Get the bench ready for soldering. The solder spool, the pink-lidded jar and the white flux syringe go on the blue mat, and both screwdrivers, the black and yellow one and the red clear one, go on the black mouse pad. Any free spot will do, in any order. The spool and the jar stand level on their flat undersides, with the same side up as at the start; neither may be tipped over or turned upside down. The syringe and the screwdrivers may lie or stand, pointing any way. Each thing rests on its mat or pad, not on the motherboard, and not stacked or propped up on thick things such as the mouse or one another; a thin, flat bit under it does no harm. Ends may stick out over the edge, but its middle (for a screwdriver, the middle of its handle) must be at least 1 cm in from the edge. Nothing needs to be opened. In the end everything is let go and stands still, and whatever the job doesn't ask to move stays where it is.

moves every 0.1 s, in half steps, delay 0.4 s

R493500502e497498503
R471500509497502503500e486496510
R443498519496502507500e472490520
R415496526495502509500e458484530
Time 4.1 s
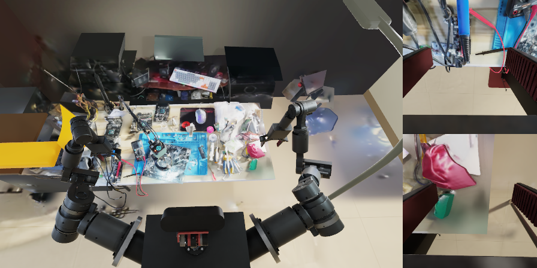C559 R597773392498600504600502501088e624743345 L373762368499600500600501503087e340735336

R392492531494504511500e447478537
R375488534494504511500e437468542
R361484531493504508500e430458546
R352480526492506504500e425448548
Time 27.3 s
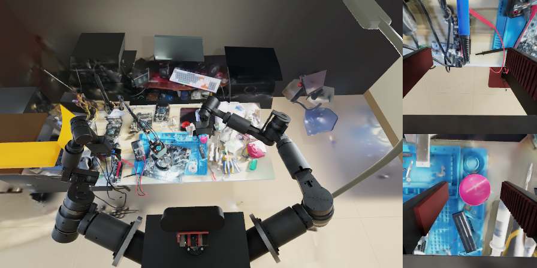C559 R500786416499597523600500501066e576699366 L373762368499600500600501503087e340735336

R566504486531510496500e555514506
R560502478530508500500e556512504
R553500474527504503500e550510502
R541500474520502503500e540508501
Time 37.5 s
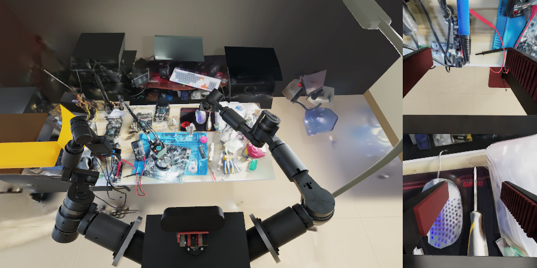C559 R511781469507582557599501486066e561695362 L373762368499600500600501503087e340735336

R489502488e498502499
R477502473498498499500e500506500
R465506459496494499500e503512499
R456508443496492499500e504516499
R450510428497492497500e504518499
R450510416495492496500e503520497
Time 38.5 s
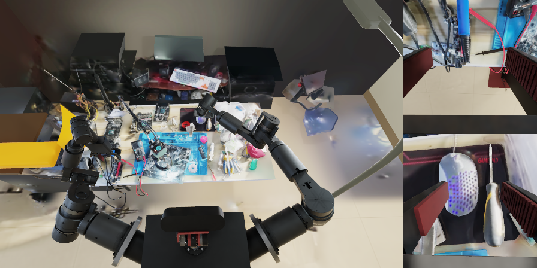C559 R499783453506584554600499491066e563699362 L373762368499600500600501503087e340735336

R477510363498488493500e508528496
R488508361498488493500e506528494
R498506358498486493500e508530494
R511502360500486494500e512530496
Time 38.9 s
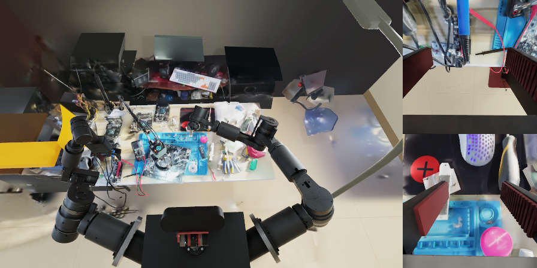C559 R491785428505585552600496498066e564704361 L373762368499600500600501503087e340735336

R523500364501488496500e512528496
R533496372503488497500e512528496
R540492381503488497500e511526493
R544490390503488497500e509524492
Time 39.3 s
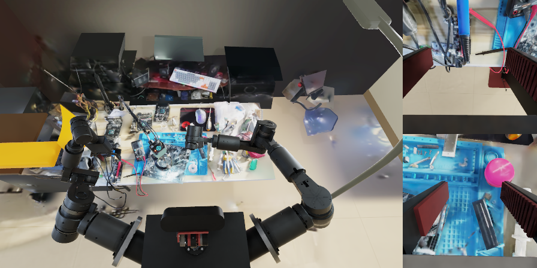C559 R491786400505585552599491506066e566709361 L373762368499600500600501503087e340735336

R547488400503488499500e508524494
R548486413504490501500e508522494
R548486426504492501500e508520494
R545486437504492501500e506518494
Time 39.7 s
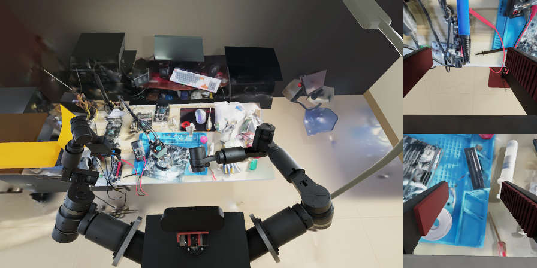C559 R499784375503584554599489513066e568715359 L373762368499600500600501503087e340735336

R540488450504492501500e506514496
R532490462501494503500e505512497
R524492472e505508497
R514496484e501504498
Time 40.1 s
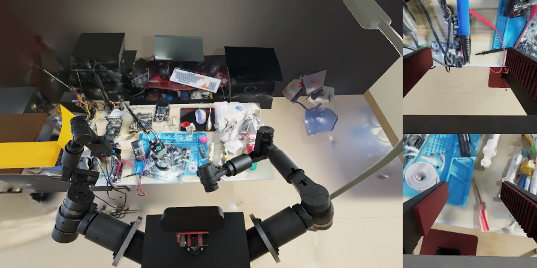C559 R508781359499582557598489518066e570718358 L373762368499600500600501503087e340735336

R506498494e501502498
hold
hold
hold
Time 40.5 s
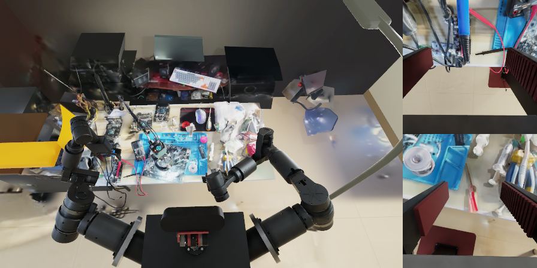C559 R513779354496582557597490520066e570720358 L373762368499600500600501503087e340735336

hold
R500512500502498501466
R500522500502496501467
R502528501500496500476
R502528501e509488510
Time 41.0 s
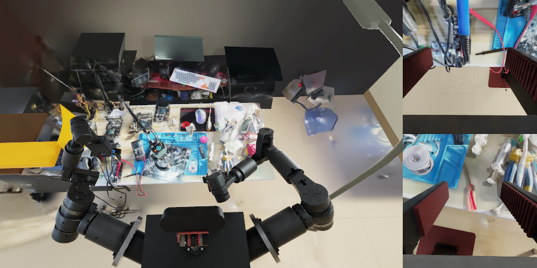C559 R514779353496582557597490520066e571721358 L373762368499600500600501503087e340735336

R502528501500498500506e503484510
R501526503
R502528501
R502528501
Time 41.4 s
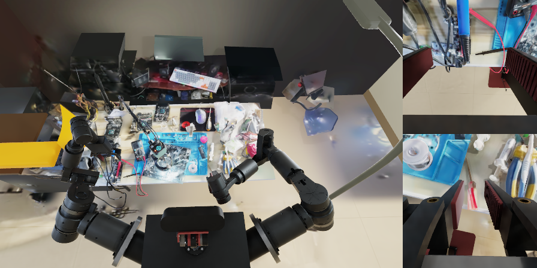C559 R514785353495582557597491522030e572721358 L373762368499600500600501503087e340735336

R503528499e499492504
R501528498e494486504
R499514502
R499514502
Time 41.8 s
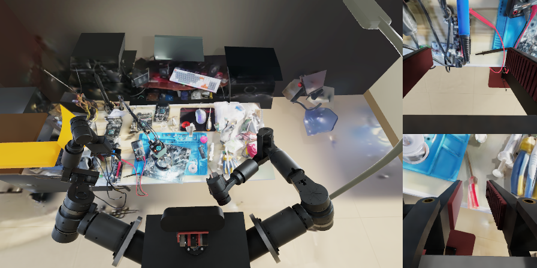C559 R514790353494582558597490523031e573720359 L373762368499600500600501503087e340735336

R500518500
R501518498
R500512500e492484504
R500508500e489478507
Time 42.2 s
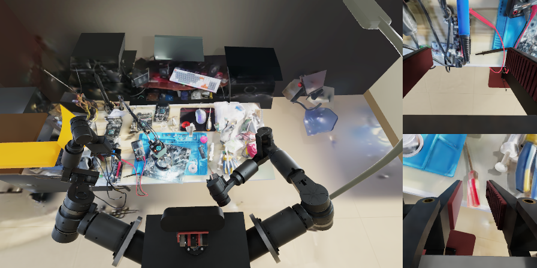C559 R514794353495582558597490523031e573719359 L373762368499600500600501503087e340735336

R499502502501498498470
R500502500501500498470
R500500500500500500480
R500500500500500500483
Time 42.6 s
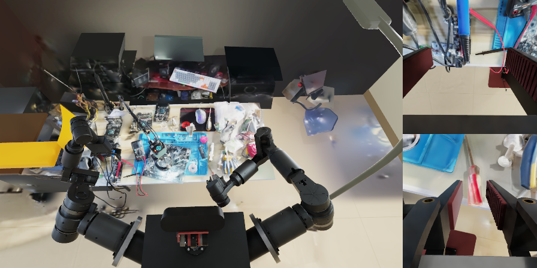C559 R514797353494582558597490523031e573719359 L373762368499600500600501503087e340735336

R500500500500500500483
R500500500500500500483
R500490500
R500478500
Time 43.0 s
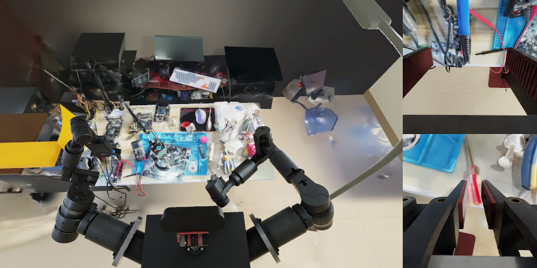C559 R514797353495582558597490523018e572717359 L373762368499600500600501503087e340735336

R500472500
R500472500
R500472500e490466509
R499470502e488460511
R499480504
R497494501
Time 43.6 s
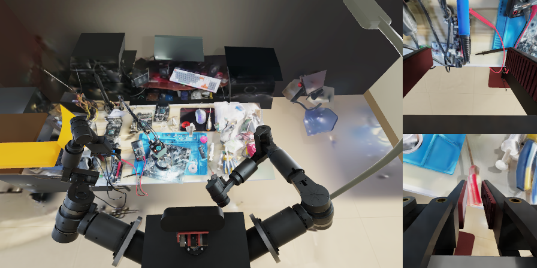C559 R514793353495582558597489524018e571715360 L373762368499600500600501503087e340735336

hold
hold
R495500503e502500501
R478500509497500501490e500500500
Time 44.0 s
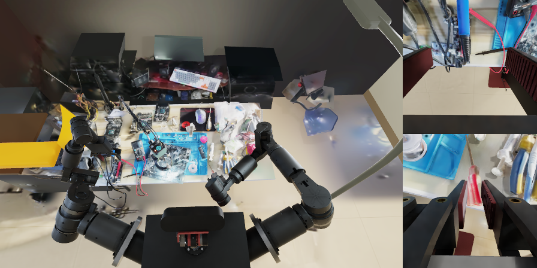C559 R514789353495582558597489524018e570711361 L373762368499600500600501503087e340735336

R454502518497498503490e500502500
R431500529496498507490e496502499
R412498542493500508490e493504496
R398494558495500509490e491506495
R388490574494498511490e489506494
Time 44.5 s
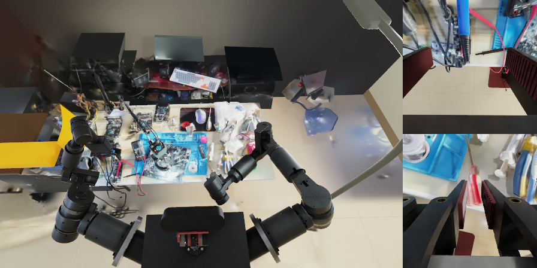C559 R510789355494582557596490525018e570711361 L373762368499600500600501503087e340735336

R384484592496498513490e489506494
R388478612497498514490e487506494
R398476628498498512490e485506493
R410474641501498511490e484506492
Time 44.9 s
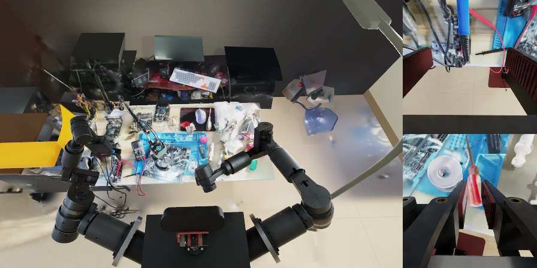C559 R489788366488584553596496528018e568712360 L373762368499600500600501503087e340735336

R427476653502498511490e485504493
R448480660503498510490e487504494
R473486662504500508490e485504493
R493496658504500506490e485504493
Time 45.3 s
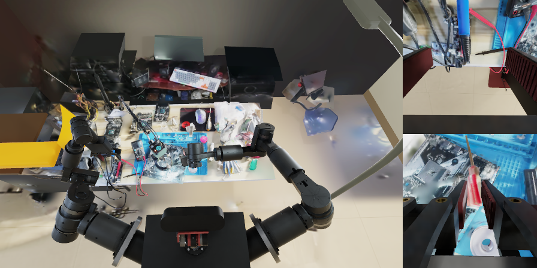C559 R468783391479583552595504532018e566713359 L373762368499600500600501503087e340735336

R511508649506500502490e487502494
R526518635506500500490e485502495
R538526618505500497490e489502496
R546532602503500497490e489500496
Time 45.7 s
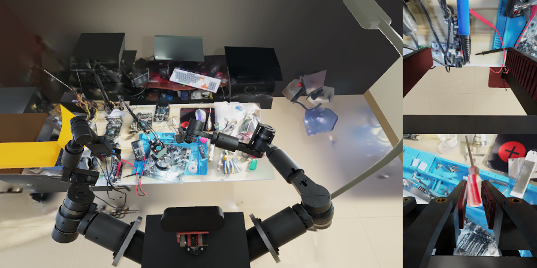C559 R460780425473580554593507536018e563714358 L373762368499600500600501503087e340735336

R546536583503500497490e491500497
R543536565501500496490e492502497
R537534546501500496490e492500497
R528526530501500498490e496500499
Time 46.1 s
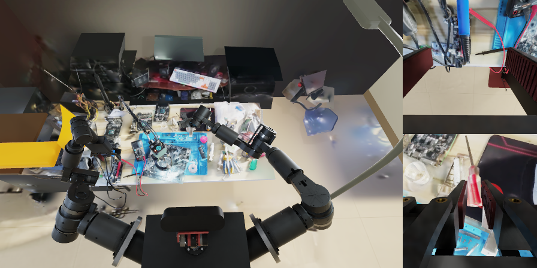C559 R467784450473578557592504538018e561714357 L373762368499600500600501503087e340735336

R518516517e498500499
R508506507e496500499
hold
hold
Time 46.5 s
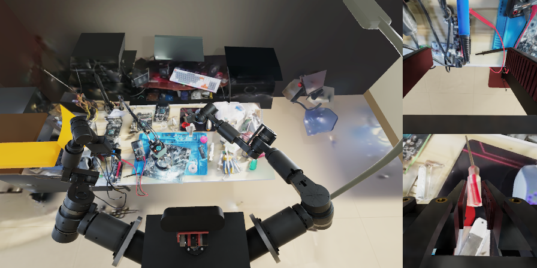C559 R474791461475577558592500539018e560714357 L373762368499600500600501503087e340735336

hold
hold
R500506500
R500512500
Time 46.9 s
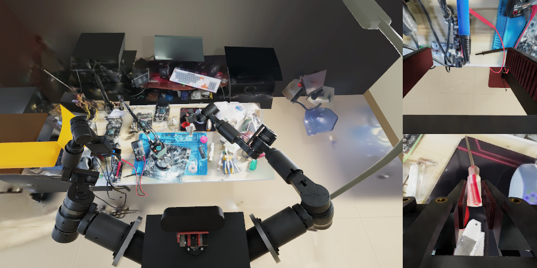C559 R475792461475578558592501539018e560714357 L373762368499600500600501503087e340735336

R500516500
R500516500
R498510499
R500506500
R500506500
R500506500500500500515
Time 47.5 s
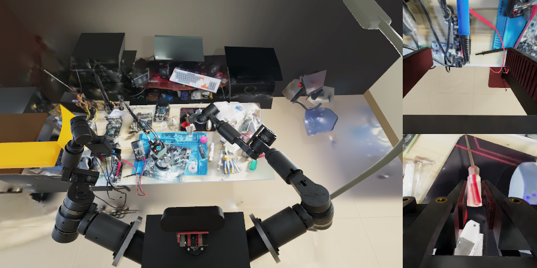C559 R475794462475577558592501539018e559715356 L373762368499600500600501503087e340735336

R501502498501500498515
R501500498501500498514
R498500499500500500505
hold
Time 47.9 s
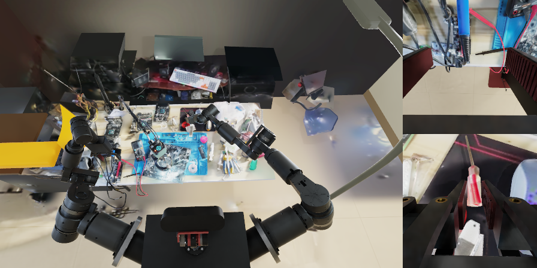C559 R475795462475577558592501538018e559715356 L373762368499600500600501503087e340735336

hold
hold
R500490500
R500478500
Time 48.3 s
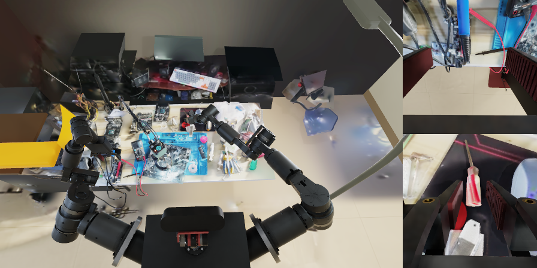C559 R475796462476577558592500538031e558715356 L373762368499600500600501503087e340735336

R500472500500500500536
R501472503500500500536
R499484502500500500526
R500494500500500500508
hold
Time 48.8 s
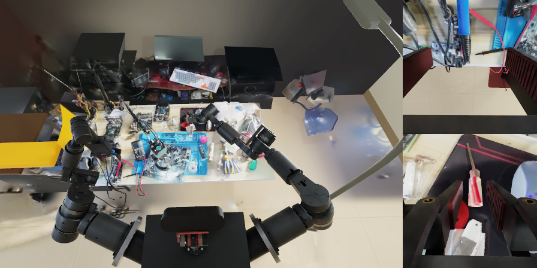C559 R475792461475577558592500539040e559715356 L373762368499600500600501503087e340735336

hold
hold
hold
R501498496497502501500e504500501
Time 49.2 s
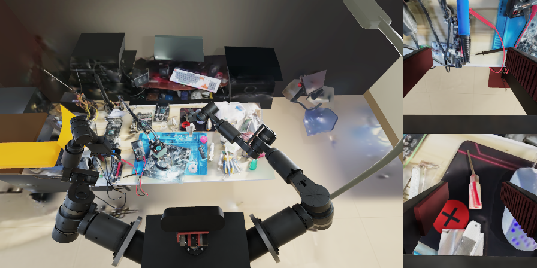C559 R474790461475577558592500539066e559714357 L373762368499600500600501503087e340735336

R504494487494506504500e509502503
R508488469489512507500e521506507
R514486448482516509500e530508510
R520486429478518507500e538510513
R533486410477520505500e546512513
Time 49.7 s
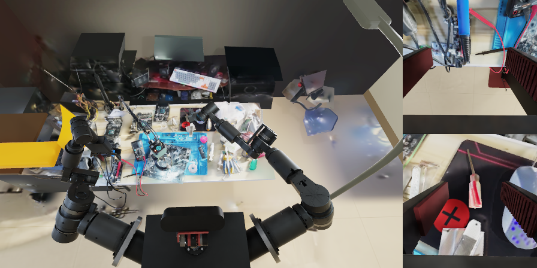C559 R475789460475578557593503536066e561714357 L373762368499600500600501503087e340735336

R543488392476522502500e551512513
R558494378475522498500e555512512
R572498368477522494500e556512510
R585502366479520489500e554512510
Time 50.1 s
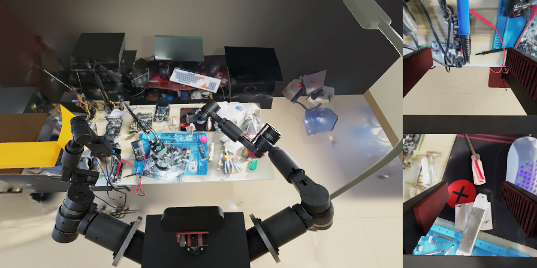C559 R479786446478585548597513521066e568716360 L373762368499600500600501503087e340735336

R594502373482518485500e551508507
R594502386486516485500e547506505
R587502405490512486500e541506503
R570500431494508487500e531504502
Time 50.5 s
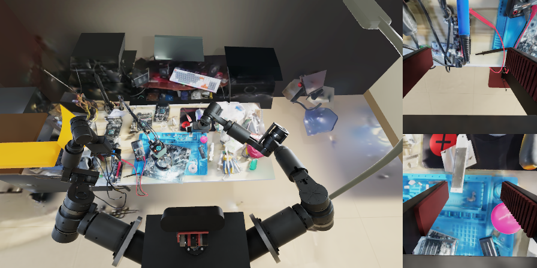C559 R493786419488593535599512501066e578718362 L373762368499600500600501503087e340735336

R543500460496506492500e516502501
R518500485e506500500
R505500497
hold
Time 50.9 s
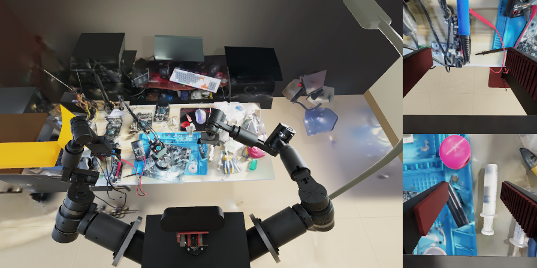C559 R510786399501596528599502490066e585719363 L373762368499600500600501503087e340735336

hold
hold
R500510500501500498470
R499518502501500498470
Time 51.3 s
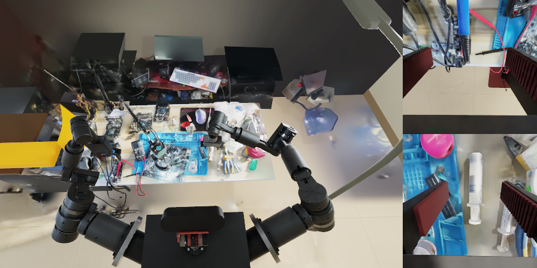C559 R512786397502596527599501488066e587719363 L373762368499600500600501503087e340735336

R499522502500502500479
R499522502
R500524500500502500505
R500524500
R500522500
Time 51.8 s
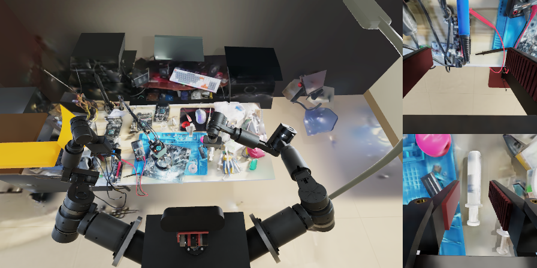C559 R513789397503596527599500488030e587720362 L373762368499600500600501503087e340735336

R500522500
R498522499
R499524497
R500518500
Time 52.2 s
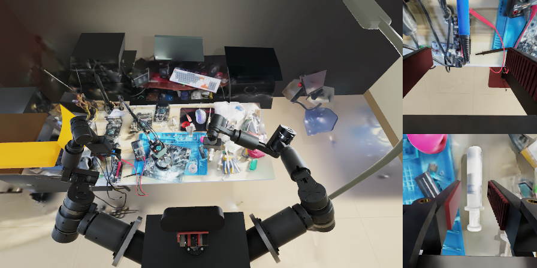C559 R513793397503596527599500487034e587722361 L373762368499600500600501503087e340735336

R500512500
R500504500500498500466
R500500500500498500466
R500500500500500500478
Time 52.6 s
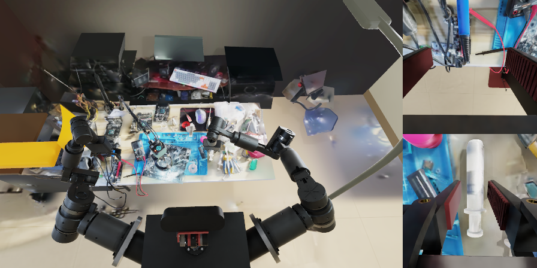C559 R513797397503596527599500487034e587724361 L373762368499600500600501503087e340735336

R500500500500500500480
R498500499500500500480
R500500500500500500480
R500488500
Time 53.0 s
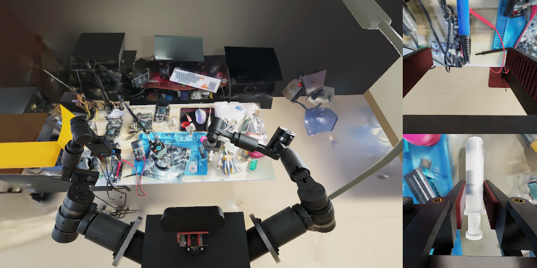C559 R513798397503596527599500487021e587724360 L373762368499600500600501503087e340735336

R500478500
R500474500
R499470502
R499470502
R500470500
R500470500
R498470499
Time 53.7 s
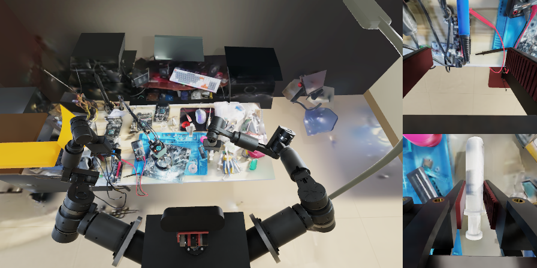C559 R513794396504596527599500488021e587722361 L373762368499600500600501503087e340735336

R499484502
R499494502
hold
hold
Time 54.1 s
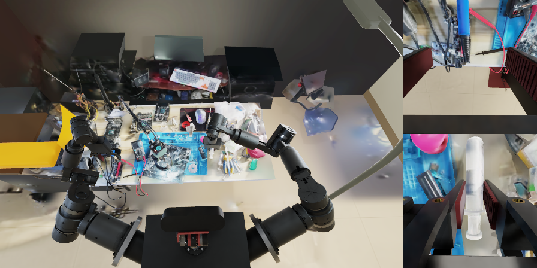C559 R513788396504596527599499488021e587720362 L373762368499600500600501503087e340735336

R483504494499498502490e491494501
R444514483497492501490e465478503
R407524475496486501490e435458503
R387526472497484501490e415442501
R394520483503486499490e415434496
